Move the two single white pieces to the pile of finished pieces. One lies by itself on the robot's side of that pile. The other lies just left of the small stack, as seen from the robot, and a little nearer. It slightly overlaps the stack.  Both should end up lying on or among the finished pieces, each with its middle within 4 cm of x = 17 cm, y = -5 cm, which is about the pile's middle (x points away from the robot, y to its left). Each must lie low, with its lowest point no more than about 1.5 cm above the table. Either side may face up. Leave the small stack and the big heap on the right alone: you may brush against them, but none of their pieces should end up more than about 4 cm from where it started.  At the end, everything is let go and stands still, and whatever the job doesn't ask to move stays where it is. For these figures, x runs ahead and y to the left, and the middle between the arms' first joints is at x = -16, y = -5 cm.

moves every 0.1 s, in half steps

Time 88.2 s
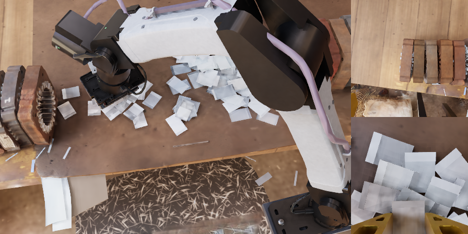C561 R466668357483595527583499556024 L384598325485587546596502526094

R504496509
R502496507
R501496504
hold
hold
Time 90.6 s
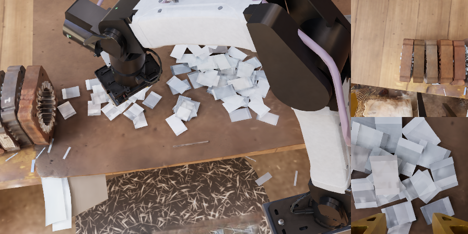C561 R476661354492597521582495557036 L384598325485587546596502526094

R577464443475490493505
R590496432470488488500
R591510429468488488500
R578522438473488491500
R564528444479490494500
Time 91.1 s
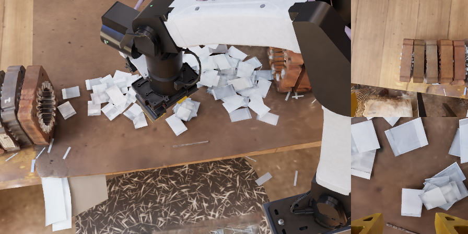C561 R496661343502600504579496561041 L384598325485587546596502526094

R537526460486492498500
R515522475491496504500
R502506486494496507500
R499498489495498505500
R496492491497498505500
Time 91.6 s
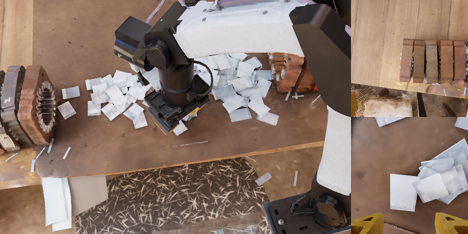C561 R501665340504600501578496563041 L384598325485587546596502526094

R496492491497498505500
R496492491497498505500
R496492491497498505500
R496492493
R497494495
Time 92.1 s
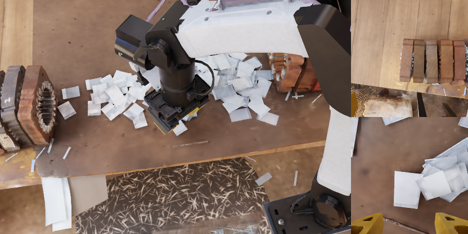C561 R500664340502600500577498564041 L384598325485587546596502526094

R499498496
hold
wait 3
R503504497501504498500
R506506493501508498500
R507516489503512497500
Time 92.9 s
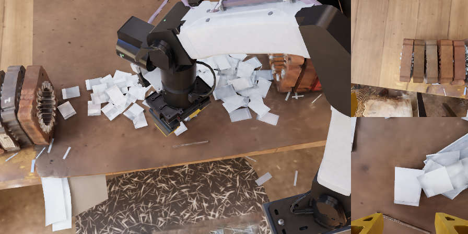C561 R501665339503600498578499563041 L384598325485587546596502526094

R507522489502518499500
R505528489502516499500
R503532488502514499500
R498526491502508499500
R498524493503506497500
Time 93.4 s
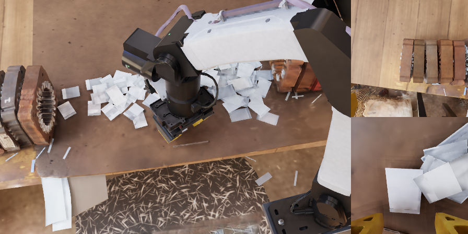C561 R502670337502600499582499557041 L384598325485587546596502526094

R497520495
R499522496
R501518496
R501516496
R501516496
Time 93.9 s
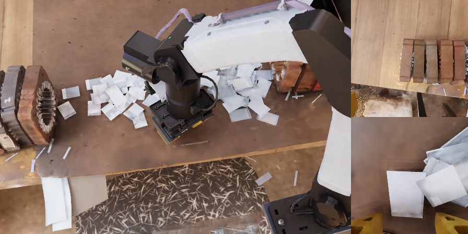C561 R502671337501600499583500556041 L384598325485587546596502526094

R501516496
R501516496
R502516499500502494500
R504512501
R501506502
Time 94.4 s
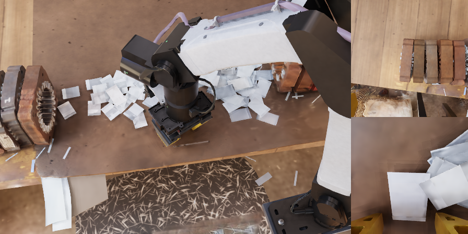C561 R502672337502600499583498556041 L384598325485587546596502526094

R501504502
R501504502
R501506502501500498495
R501506502501500498495
R501506502501500498491
R503506503501500498491
R505504503501500496491
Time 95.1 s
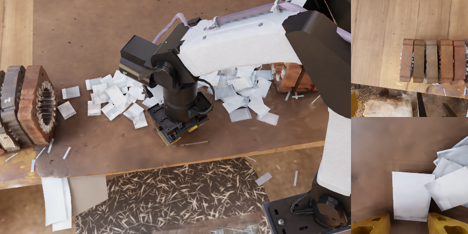C561 R501672336501600499583499556028 L384598325485587546596502526094

R507502504501502496491
R505492505501502496491
R501484504501502496491
R484464514503500497495
R460446525502500501495
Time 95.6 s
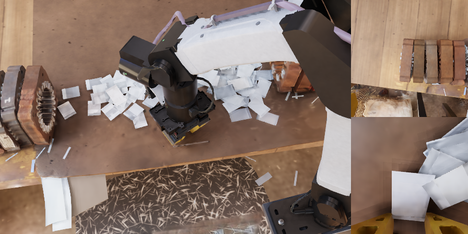C561 R502671337507600498583495556024 L384598325485587546596502526094

R426436547504500509495
R408438561503500513506
R406454568501500511500
R409466571499500510500
R418478570499498510500
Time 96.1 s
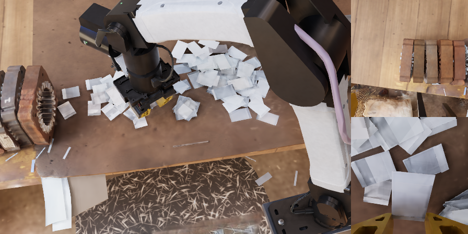C561 R485664348505600500583496555024 L384598325485587546596502526094

R427482568499498510500
R448488549497498510500
R462492534497498510500
R479498517498498508500
R484504512498498508500
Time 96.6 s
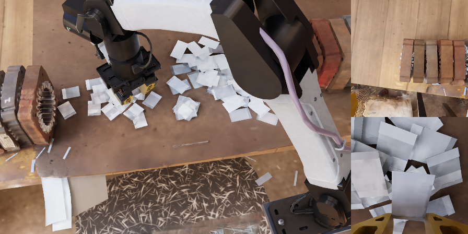C561 R478666355505600500583496555024 L384598325485587546596502526094

R490508508498498508500
R490512508498498508500
R497510503497498505500
R500510500495498503500
R499506502495498503500
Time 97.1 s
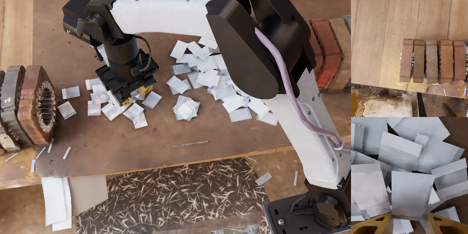C561 R477669355504600500583497555024 L384598325485587546596502526094

R499502502495498505500
R499498502497498505500
R499498502497498505500
R499496502495498505500
R497494503497498505500
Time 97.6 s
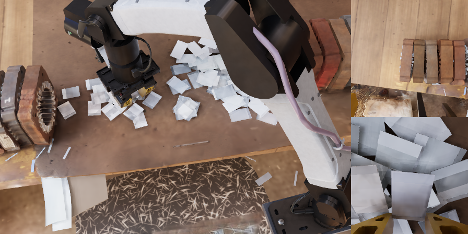C561 R478670356504600500583497555025 L384598325485587546596502526094

R495494503497498505500
R496492501
R494494498
R496494501
R496494501
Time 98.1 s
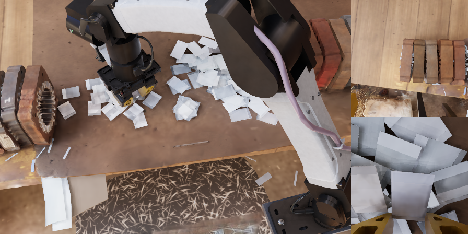C561 R478670355503600499583498556025 L384598325485587546596502526094

R498494501
R497494503
R497494503
R497494503
R498494501
R498494501
R497494503
R498494501
R498494501
R498494501
R498494501
R498494501
R498494501
R498494501
R498494501500500500514
R498492501500500500512
R500484500500500500506
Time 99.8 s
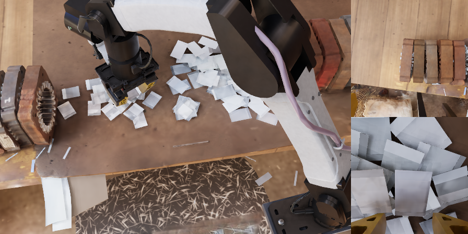C561 R476668356501600500583499556036 L384598325485587546596502526094

R505478497
R510448494498500499507
R510420494500500500507
R512400493503500503516
R517398492505500505513
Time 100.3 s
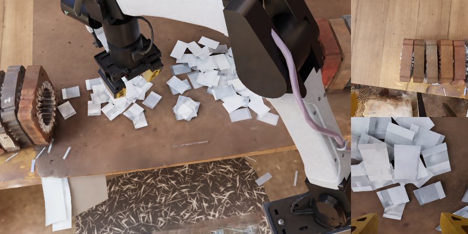C561 R479656355503600499583499556052 L384598325485587546596502526094

R520424489501500502511
R517452490499500502505
R512482493
R510496494
R508500494
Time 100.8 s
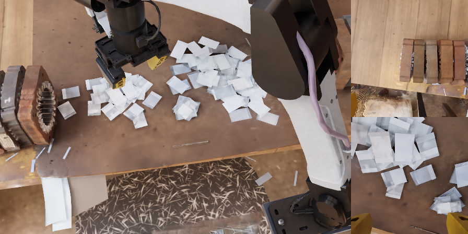C561 R480648354500600500583500556060 L384598325485587546596502526094

R508502494
R507502496
R507500496
R507502496
R505502497
R502502499
R502502499
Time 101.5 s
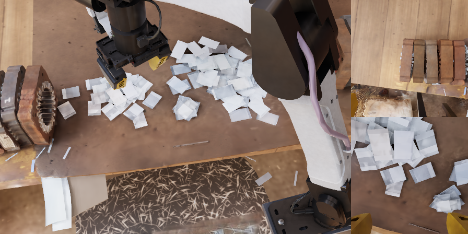C561 R481647354501600499583500556060 L384598325485587546596502526094

R502502499
R502502499
hold
hold
hold
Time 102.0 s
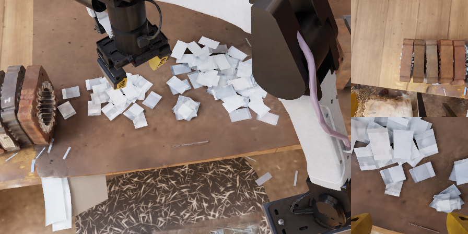C561 R481647354501600499583499556060 L384598325485587546596502526094

hold
hold
hold
hold
hold
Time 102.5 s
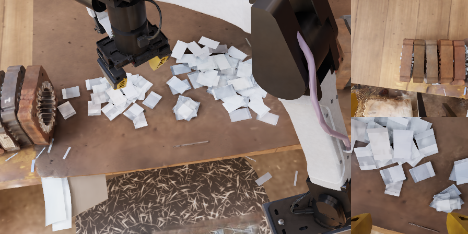C561 R481647354501600499583499556060 L384598325485587546596502526094

done
